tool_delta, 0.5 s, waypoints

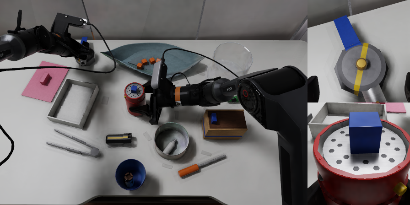R -56 649 365, -92 36 13, 13 -1 99, 62. L -257 623 546, 16 80 57, 96 1 -28, 79. Camera 706, 0 88 48, 100 0 0

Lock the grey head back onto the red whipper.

R500500500500500500489 L496501545500499500501
